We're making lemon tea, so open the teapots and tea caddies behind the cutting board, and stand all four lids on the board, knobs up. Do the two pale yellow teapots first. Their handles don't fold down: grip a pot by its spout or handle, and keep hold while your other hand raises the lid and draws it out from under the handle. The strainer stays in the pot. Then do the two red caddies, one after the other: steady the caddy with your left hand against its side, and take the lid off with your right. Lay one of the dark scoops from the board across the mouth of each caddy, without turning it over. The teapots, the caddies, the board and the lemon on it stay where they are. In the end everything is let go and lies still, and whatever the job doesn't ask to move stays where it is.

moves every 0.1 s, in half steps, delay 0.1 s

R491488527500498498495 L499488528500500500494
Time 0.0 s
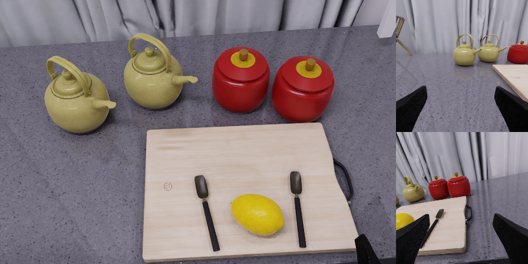C553 R568635304483504598596522516100 L429637292496506600600501504100

R483478553498496496495 L497478556498500500494
R480466564503494494500 L498468568
R470454566507490495493 L497458574504502500491
R458448566509486495493 L499444580506504501491
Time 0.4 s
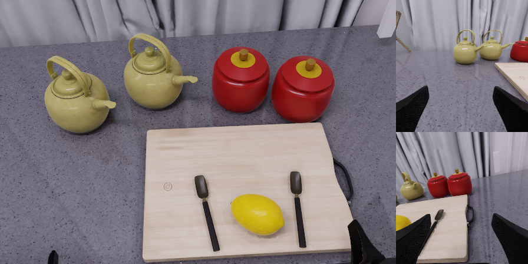C553 R566635311481509598596522516095 L428638298496512599600502504093

R450448568507482495500 L498432588508504499500
R459456550507486495500 L500438570510504499500
R448460537506482497494 L499444572510508499489
R433464530506478497494 L499446578510510499489
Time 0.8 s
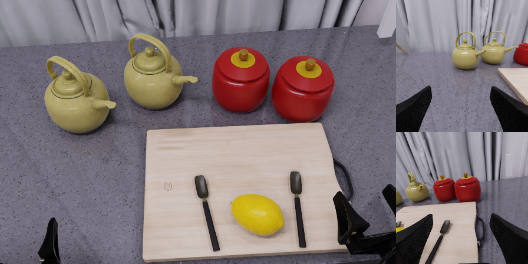C553 R560630320474510596595519524089 L428634310497514599600502503084

R421462531506474497500 L500442590510510499494
R441464525508482497500 L502446570512508499500
R441462525508482499494 L497446572512508499488
R432462524508480497494 L497448578510508499488
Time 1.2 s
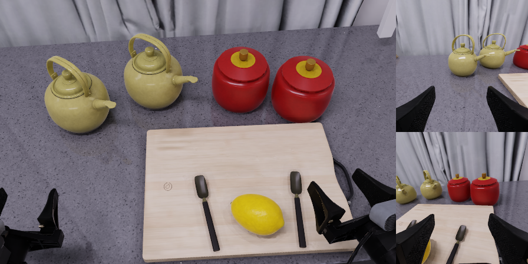C553 R548628325461512591591517537082 L428632322502516599600502497070

R419458527508476499500 L498440590510510499493
R438462518508482499500 L498444568512508499500
R438464520508484499494 L496444564512508499490
R430464522508482499494 L496444566512508497490
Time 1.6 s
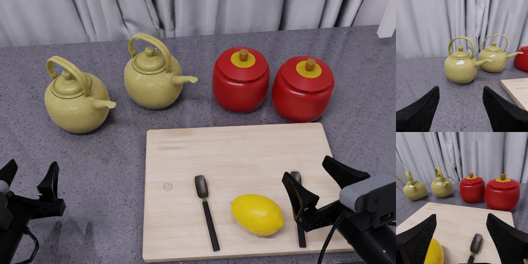C553 R537626329452515586587516546077 L428630334508517598600502492060

R417462525508480499500 L495440574512508497495
R438462518510484501500 L495442556512506497500
R438462518512486499493 L495442550512504499492
R432464522512484499493 L495440552512504499492
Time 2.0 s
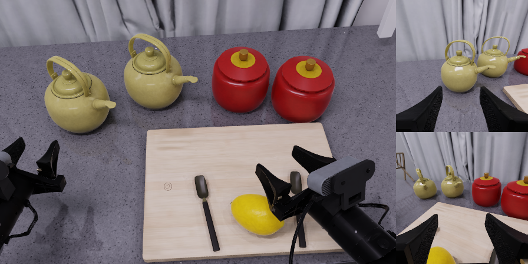C553 R526626332445517582583515553073 L427629343512518598599501488053

R417462527512482499500 L495438558512504499500
R438462520512488501500 L494442544512502497500
R438458518512488501493 L493444537512502499494
R432456520512488501493 L491442537510500499494
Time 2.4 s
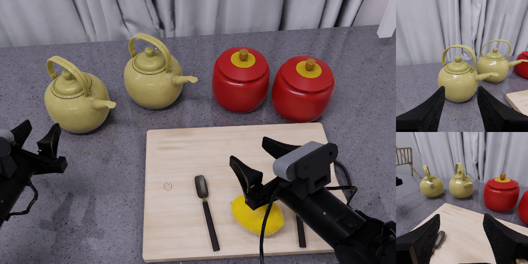C553 R515627337439519577579512560066 L428627351516518597599500484046

R421456525512486501500 L490438543512500499500
R442458517510490501500 L491440533512498499500
R442460517510490501493 L491442529512498499495
R436458520510490501493 L491440529512498499495
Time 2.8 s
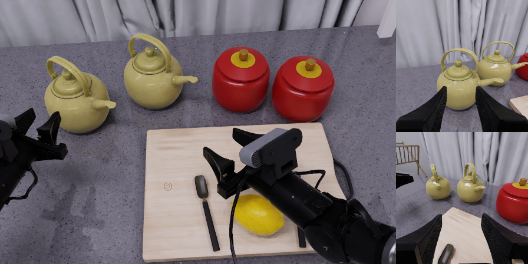C553 R503627341435520573576510565060 L427627357518518597598500482041

R423456525512488501500 L493438533512500499500
R444454515512490501500 L494438526512498499500
R446456515512490501494 L494438524512498499500
R438454516512490501494 L492438525512498499500
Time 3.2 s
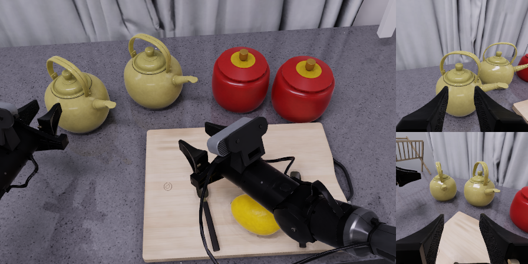C553 R491629346431522569572509569053 L427626362520519596598500479038

R438452518514492501500 L494436526512498497500
R434454520514492501495 L495438528512500497495
R434452524514492501495 L495438530512500499495
R457446514512494505500 L496438520514498499500
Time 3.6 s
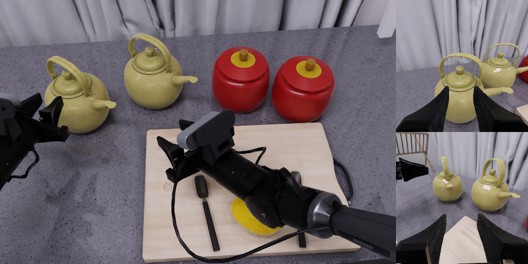C553 R481632351429525566569505572047 L427627366522520595597499477035

R461442512512494505500 L496436518514498499500
R457438514513496507500 L498436518514500499500
R452434518513494507494 L500434520516500497500
R453434514514494505494 L500434520516500497500
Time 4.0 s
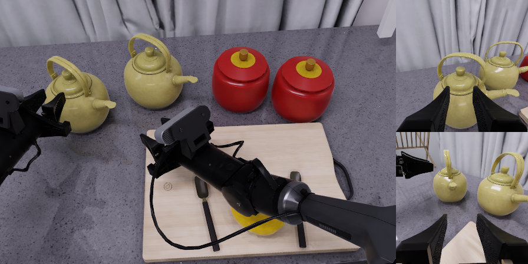C553 R472637355428527564568504574045 L427628369524521595597500475033

R461430512513496507495 L499430512516498497500
R467424511515496507500 L499426506518498498500
R482416504515498509500 L500424500518498498500
R486412503515498511500 L500422500518498498500
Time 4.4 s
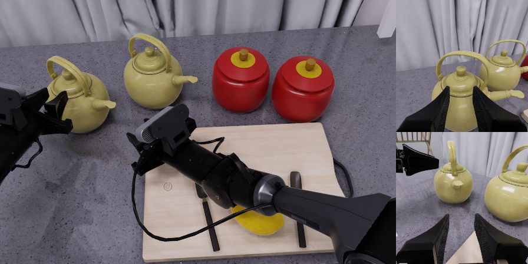C553 R465641358428529563566502575039 L428630371525521594597499474033

R486408503515498511500 L498422500518496500500
R488406503513498513500 L498422500518496500500
R492406503513498511500 L498432498514496499500
R492404501513500513500 L498450496510496499500
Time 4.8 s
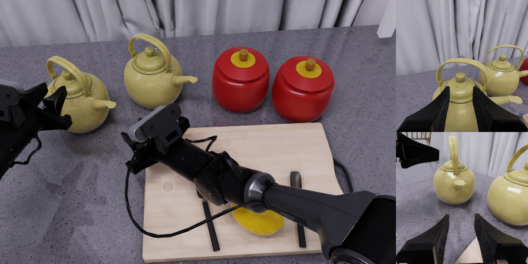C553 R462643360428529562565501576039 L428623372525516595597500474033

R492402501515500513500 L496474498
R492402503515498513500 L496494500
R492402503515498513500 L496502500
R496400502513500513500
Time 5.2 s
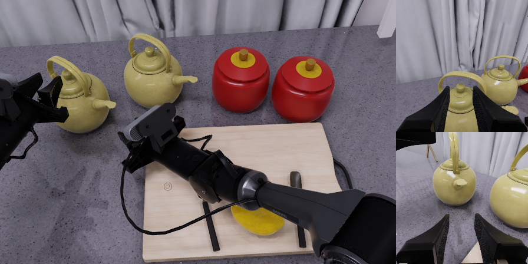C553 R460644362427529562565501576039 L428620372524514596597500475033

R500396496513500513500
R503394494513500513500
R505392494515500513500
R505390494515498515500
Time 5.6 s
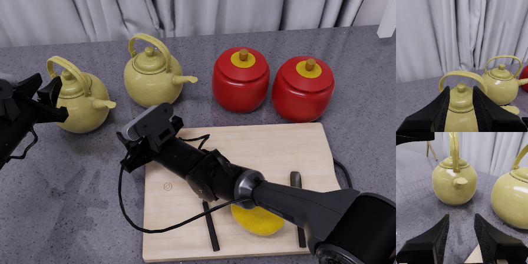C553 R459645362428530562565501576039 L427620372524514596597500476033

R505390494515498515500
R505396492513500513500
R505412492513500511500
R505440494507500509500
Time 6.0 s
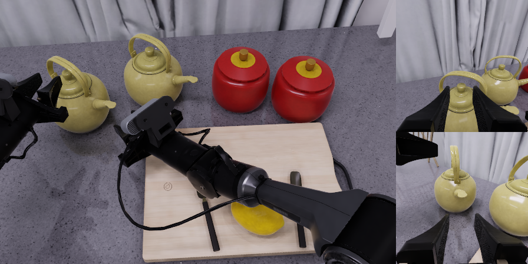C553 R459637362426525563565501576039 L427620372524514596597500476033

R502472498
R500492500
hold
hold
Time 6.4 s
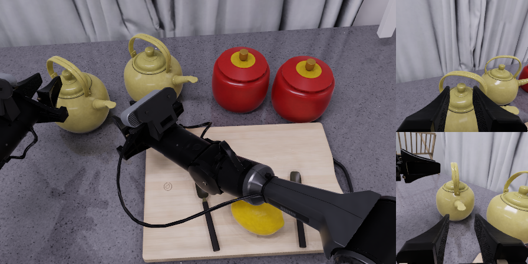C553 R459632362426522563565501576039 L427620372524514596597500476033

hold
R491500509 L503512510
R480500518 L506522523
R472506524 L507530531
R469520527 L507536537500500498500
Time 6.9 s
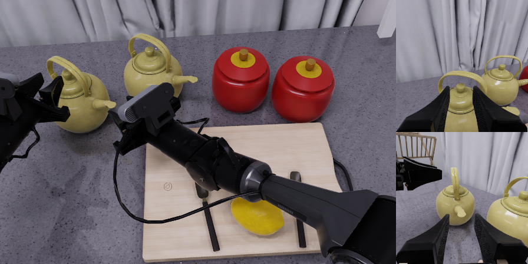C553 R457629364425520564565501576039 L428621373524514596597500476033

R472528525 L506532539
R476528522 L509522535
R480522518 L509512531
R487516511 L508502521
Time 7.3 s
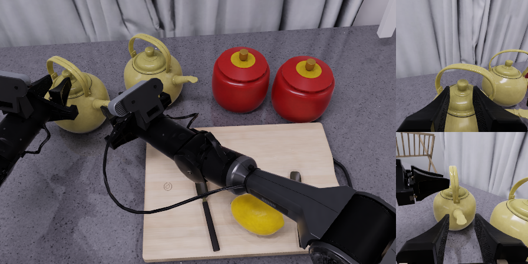C553 R453632368426521564565501576039 L429627379523516596597498477033

R493510505 L506500517
R498506502 L506498517
R498506500 L508498519
R498506500 L508500521
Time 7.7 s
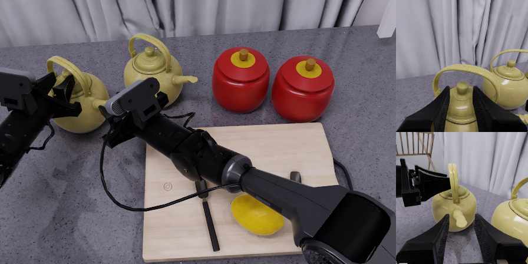C553 R452633369426521563565501576039 L429628381524515596597498477033

R500506500 L506502521
R500506500 L505502514
L503500508
L501496506
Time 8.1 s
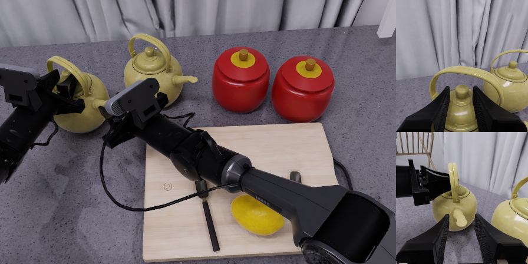C553 R452633369426522563565501576039 L430629383524515596597498476033

L502496504
L502496504
hold
hold
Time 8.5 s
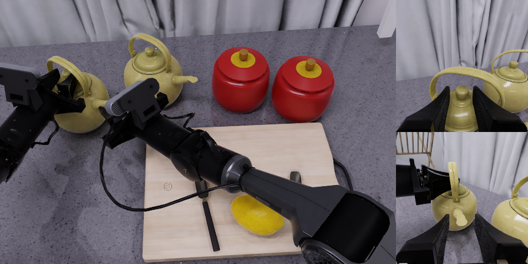C553 R452634369426522563565501576039 L430629384524515596597498476033

hold
hold
hold
R500500500502500500495 L500498500502502500495
R500500500500500500495 L500498500502502500495
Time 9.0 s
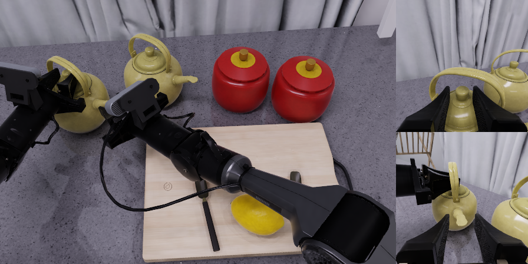C553 R452634369426522563565501576038 L430629384524515596597499476032

R500500500500500500490 L500498500502502500490
R500500500500500500490 L498498498500500500490
R500500500500500500490 L498498498500500500490
R500500500500500500490 L498500500500500500490
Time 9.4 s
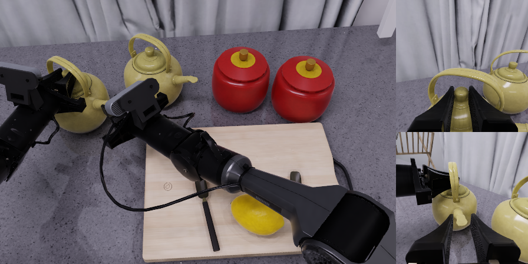C553 R452634369426522563565501576024 L431628384525514596597499475020

R500500500500500500490 L498500500500500500490
R500500500500500500490 L498500500500500500495
R500500500500500500491 L498500500500500500495
R500500500500500500495 L498500500500500500495
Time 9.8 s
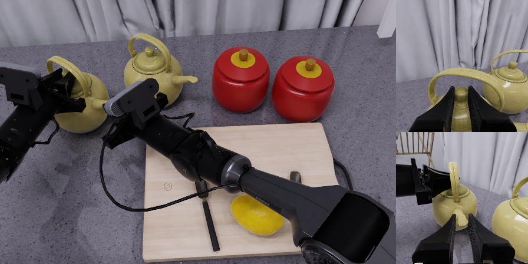C553 R452634369426522563565501576019 L431628384525514596597499475019

R500500500500500500495 L500500500500500500505
R500500500500500500495 L500494500
R500500500500500500505 L500488500
L500486500
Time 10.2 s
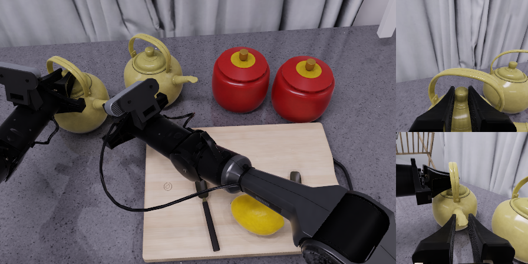C553 R452634369426522563565501576019 L431628384525514596597499475019

L498482500
L498476498
L498476498
L498478498
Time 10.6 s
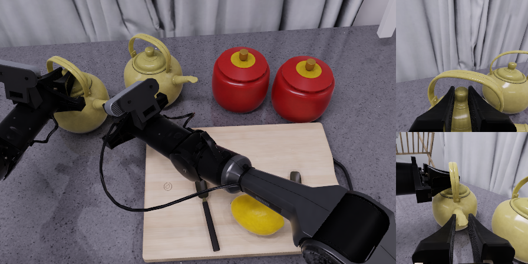C553 R452634369426522563565501576019 L431627384525515596597499474019

L498482498
L498486498
L498486498
L498488498
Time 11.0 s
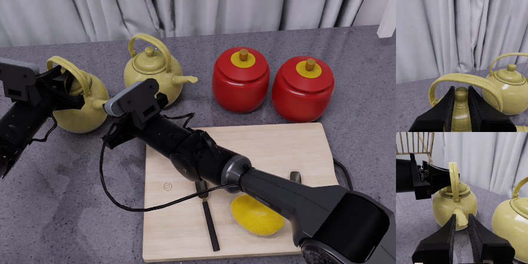C553 R452634369426522563565501576019 L431626384525514596597499475019

L500492500
hold
hold
hold
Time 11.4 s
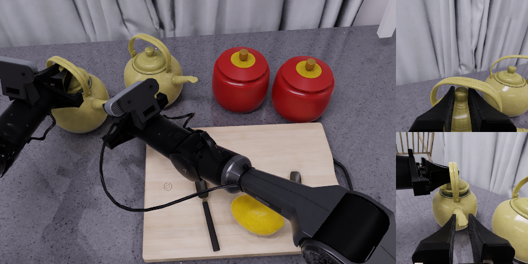C553 R452634369426522563565501576019 L430625384525514596597499475019

hold
L495498489
L490496479
L483494466
L480498458
L481500450
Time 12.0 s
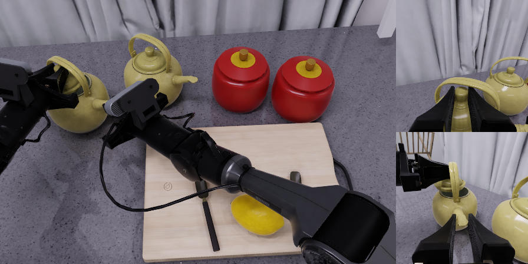C553 R452634369426522563565501576019 L428622380524514596597500476019

L483500446
L486502434
L489504427
R500500500500500500520 L485510420496502500500
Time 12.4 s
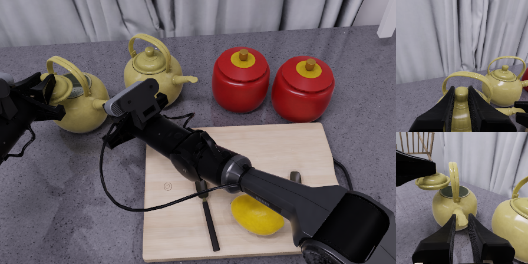C553 R452634369426522563565501576019 L425620370524513596597500476019

R500500500500500500520 L481516418
R500500500500500500513 L501528424494504497500
L525540430494506497500
R513494489 L553548449494506497500
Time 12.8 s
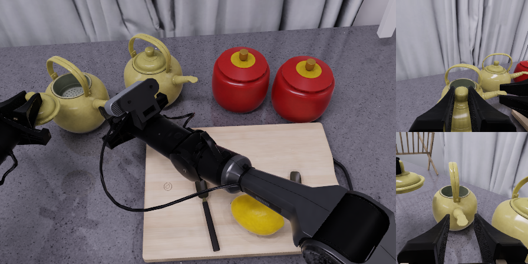C553 R452634369426522563565501576038 L424619358525513596597501475019

R526490478 L569550466494506497500
R545486474502502498500 L578550479494506497500
R555474475506502501500 L578552485492506497500
R572472487512506499500 L571554490492504497500
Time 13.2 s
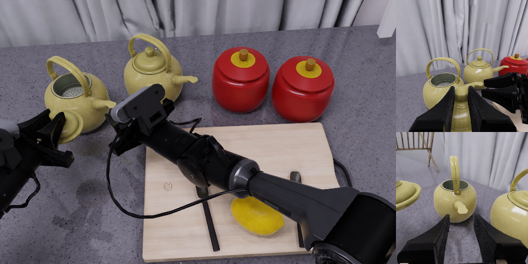C553 R457634364426525563565500576038 L438622351530512595595501469019

R586478502512510495500 L567554494492504499500
R579486509512510495500 L553548497492502499500
R581492517511512493500 L554548501492504501500
R585496520511512493500 L564552502492504501500
